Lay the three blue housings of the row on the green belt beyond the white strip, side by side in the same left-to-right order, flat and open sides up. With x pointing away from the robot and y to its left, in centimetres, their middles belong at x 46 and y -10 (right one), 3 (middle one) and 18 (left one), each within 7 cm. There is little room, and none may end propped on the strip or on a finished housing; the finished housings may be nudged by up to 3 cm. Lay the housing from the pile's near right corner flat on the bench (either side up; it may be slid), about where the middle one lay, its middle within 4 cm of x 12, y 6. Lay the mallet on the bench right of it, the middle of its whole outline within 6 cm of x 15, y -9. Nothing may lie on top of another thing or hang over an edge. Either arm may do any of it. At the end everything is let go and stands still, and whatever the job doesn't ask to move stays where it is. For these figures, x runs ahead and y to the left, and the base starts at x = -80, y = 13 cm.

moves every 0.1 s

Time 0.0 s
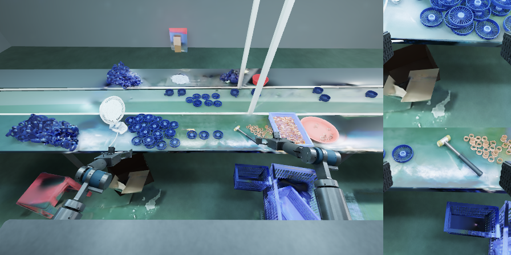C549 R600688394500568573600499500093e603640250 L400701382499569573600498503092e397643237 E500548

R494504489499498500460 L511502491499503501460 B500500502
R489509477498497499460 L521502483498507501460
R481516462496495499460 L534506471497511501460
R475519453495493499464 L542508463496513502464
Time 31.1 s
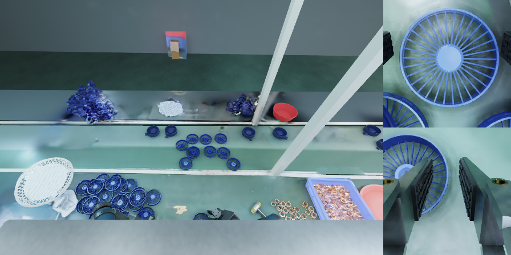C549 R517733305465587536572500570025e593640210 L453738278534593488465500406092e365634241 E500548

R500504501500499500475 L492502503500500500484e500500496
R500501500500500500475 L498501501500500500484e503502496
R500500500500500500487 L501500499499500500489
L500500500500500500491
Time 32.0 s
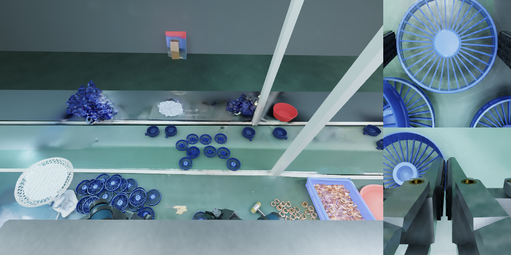C549 R517729305465587535571500571002e593640210 L451734280533593488466500406087e364633241 E500548

R503473516 L515474503
R502484511 L511484503
R500496503 L503496501
hold
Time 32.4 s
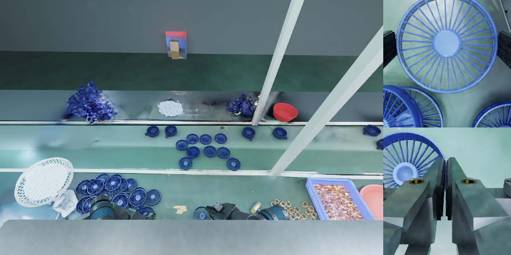C549 R517723310465586536571500571002e593641212 L455728280534593488466500406087e365634242 E500548

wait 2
R502501513500503500500 L510500503500498500490
R504500527500505500500 L520500505500497500490
R507499545500508500500 L534499508500495500490
R509499557500510499500 L543500510500494500490
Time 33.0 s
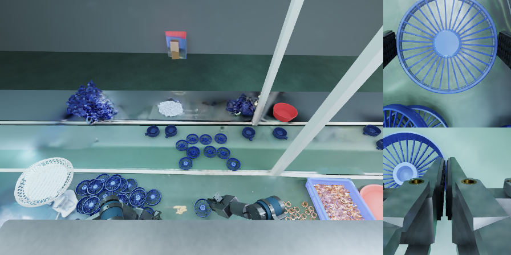C549 R520724322468587538577500564002e588642221 L465729283534594490472500404087e375638242 E500548

R508498563501511499500 L549499512500493500490e551517497
R508498563501511500500 L550499513500492500490e555515495
R509497563500511500500 L552499511500492499490
R509497563500512500500 L551499511500493500490
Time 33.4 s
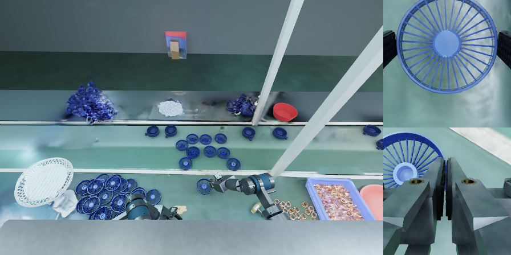C549 R524724345475587542586499552002e581642237 L483729287535594493482499402087e393643242 E500548

R508499563501512500500 L552500512500494500490
R508501563501511500500 L552502513500494500490e552500502
R508505561501507500500 L548503512500496499490e547497505
R508509559501503500500 L545504510
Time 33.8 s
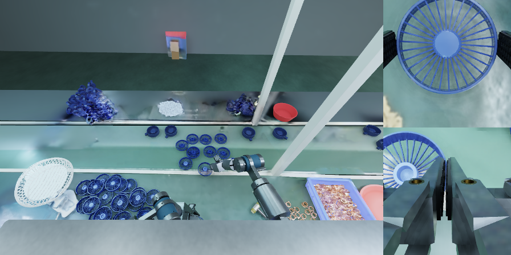C549 R528727374482587546593499537002e574637260 L507731291535593495489499401087e415643245 E500548

R506508545 L533504508
R504506533 L524502507
R501503517 L512502504
R501500505 L504501501
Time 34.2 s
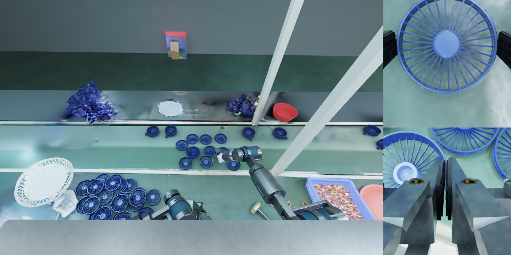C549 R530730384483587546593499537002e574632272 L514732294535593495490499401087e422641249 E500548

hold
hold
hold
R501507500 L499507500501500501490
R504514500499501501500 L499515500
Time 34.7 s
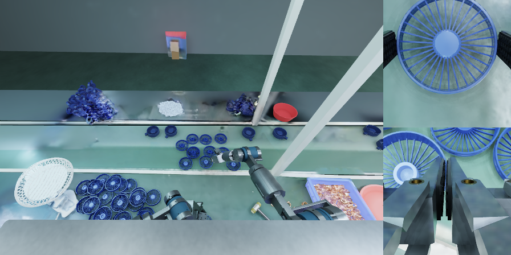C549 R530731385482587546593500536002e574631273 L514734294535594496490500401087e422641249 E500548

R503516500 L499517499
R501515501 L500515500
R500508501500500500520 L500508500500501500514
R500501501500500500519 L501501501500500500508
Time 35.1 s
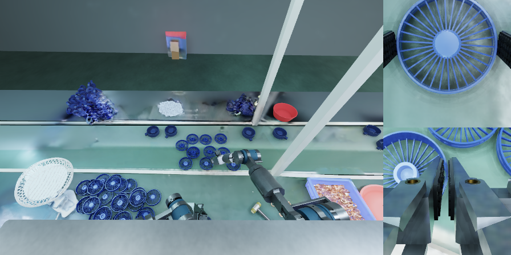C549 R531736385482587546593501535005e574630275 L515738293535594496489500401087e423641249 E500548

R500488500500500500515 L500489500500500500507
R500476500 L500478500e494501503
R508472490499498499520 L490470501e487502501
R516473478498497498520 L480467503
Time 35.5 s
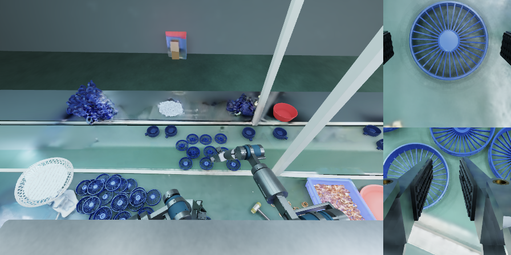C549 R531727384482587546593500537026e575632271 L513730294535594496489500401092e420641250 E500548

R527485464497496498513 L464475505
R533496455495495498500e530517467 L450484506
R537501451494495497500e532515468 L444487506
R536499452496494497500 L445487506
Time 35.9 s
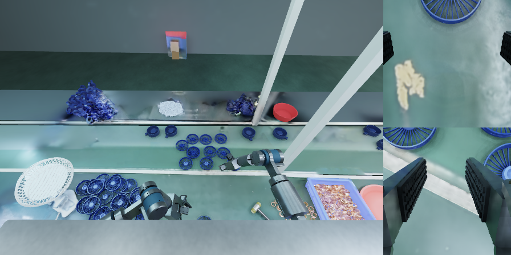C549 R545722365482590538590499545037e587640257 L492720297535594496489500401092e405643248 E500548

R536499451496494497500 L448488506
R536499452495495497500 L450488506e468498493
R536499453495495498500 L462491504e477498494
R536499452495494498500 L474494502
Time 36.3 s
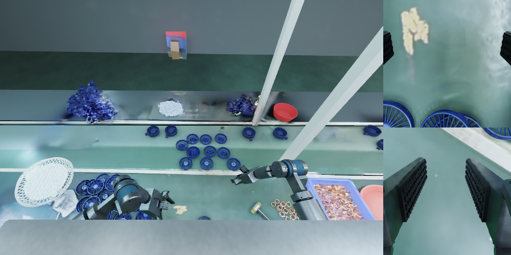C549 R560721345482593531585499553037e599642243 L474715300535594496489500401092e393642246 E500548

R537499452495494497500 L487497502
R537499452495495497500 L496500501
R536499452495495497500
R536500452495494497500
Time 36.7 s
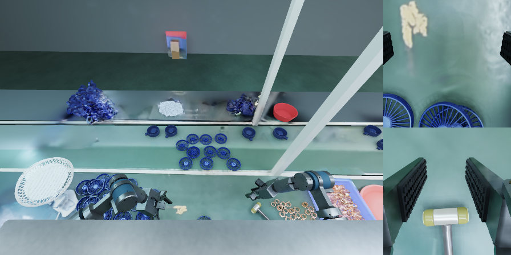C549 R575720325483596522580500560037e611641230 L472715300535594496489500401092e391642245 E500548

R535503455497496498500
R533506457498498499500
R525507466
R518506476
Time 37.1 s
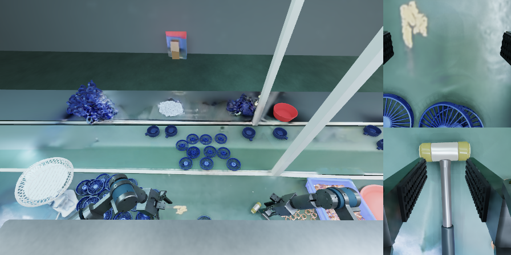C549 R587722309484597519578500562037e621636217 L472715300535594496489500401092e391642245 E500548

R509503488
R503502496
hold
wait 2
R505510493
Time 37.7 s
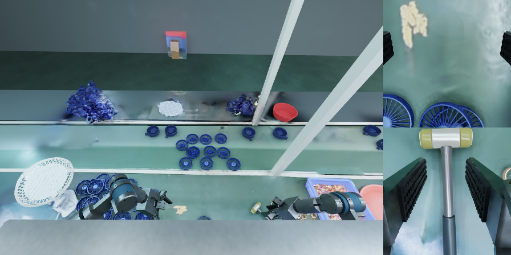C549 R589723307484597520578500562037e623635214 L472715300535594496489500401092e391642245 E500548

R511520487
R510523486500499500500
R508522491
R504520495
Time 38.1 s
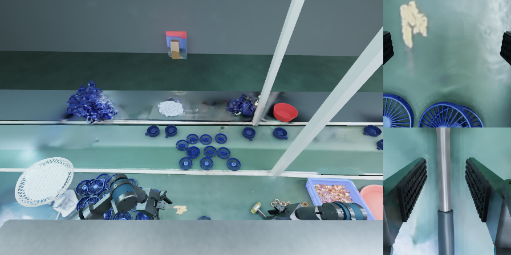C549 R592732303484597520578500563037e623633210 L472715300535594496489500401092e391642245 E500548

R501517498
R501509500500500500463
R500502500500500500463
R500500500500500500476
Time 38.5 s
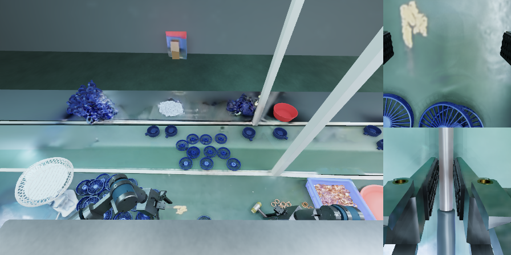C549 R593735302484597520577500563014e623633209 L472715300535594496489500401092e391642245 E500548

R500501500500500500488
R500501500500500500487
R500500500500500500487
R500492500
R500485499
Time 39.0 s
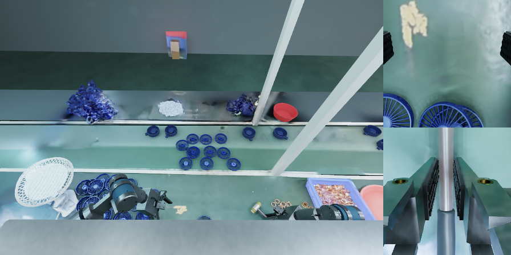C549 R592734302484597519577500564014e623633209 L472715300535594496489500401092e391642245 E500548

R492478496
R486473493
R491484495
R498496499
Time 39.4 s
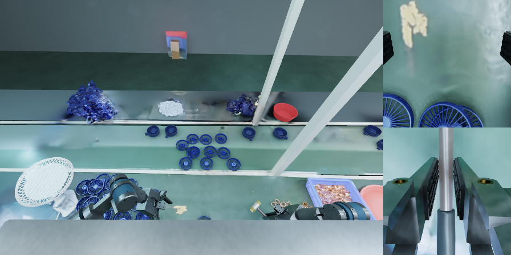C549 R589725300484597520577500564014e624633208 L472715300535594496489500401092e391642245 E500548

hold
hold
hold
R487500502
R474500504
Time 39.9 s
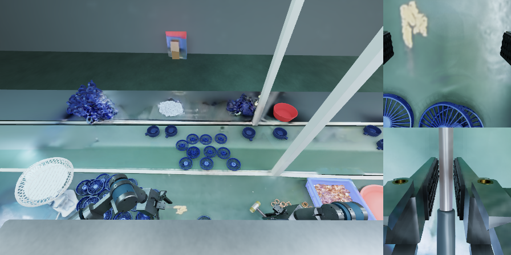C549 R586726300484597519577500563014e621634208 L472715300535594496489500401092e391642245 E500548

R455500506
R444500508
R441501509
R443503509
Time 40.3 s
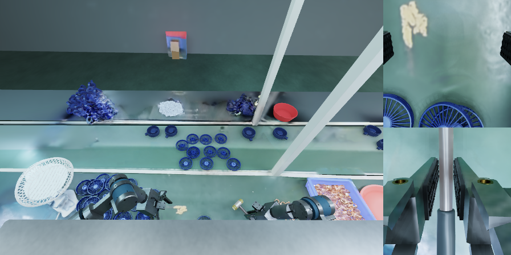C549 R567726303484597519578500563014e610639213 L472715300535594496489500401092e391642245 E500548

R448507508
R454511508
R466513506
R475513504
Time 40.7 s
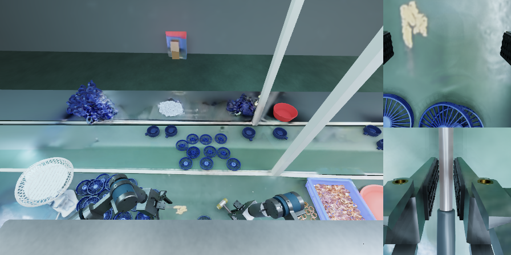C549 R547731305484597519577500563014e596642218 L472715300535594496489500401092e391642245 E500548

R487514502
R494515501
R498508501
hold
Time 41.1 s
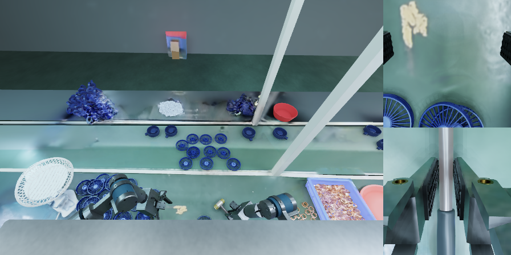C549 R545735306484597519577500563014e594642219 L472715300535594496489500401092e391642245 E500548

hold
hold
R500500500501500500525
R500500500501500500525
R500490500500500500522
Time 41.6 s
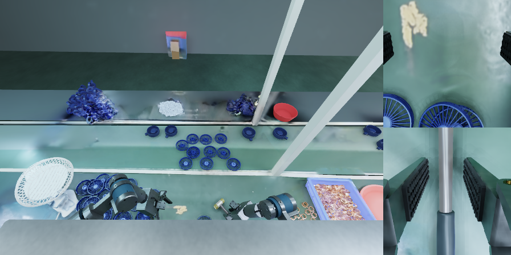C549 R544734307484597520577500564035e594642219 L472715300535594496489500401092e391642245 E500548

R500480500500500500505
R503471495
R506466490
R514471479
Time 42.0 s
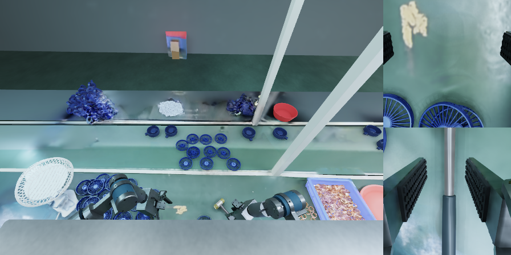C549 R546722304484596521577500564037e596641216 L472715300535594496489500401092e391642245 E500548

R519476470
R517484473
R512490480
R506495490
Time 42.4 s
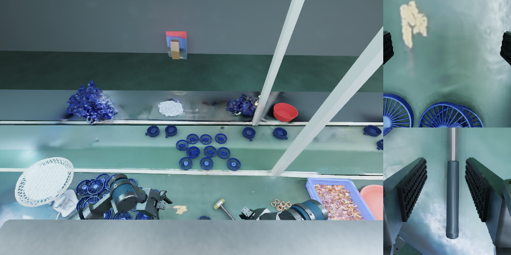C549 R551716295484596521577500564037e601639208 L472715300535594496489500401092e391642245 E500548

R502499496
hold
hold
hold
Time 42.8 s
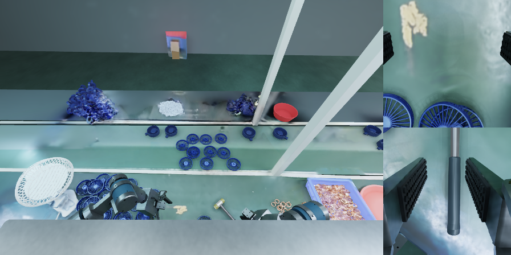C549 R552716293484597520577500564037e602638207 L472715300535594496489500401092e391642245 E500548

hold
hold
hold
hold
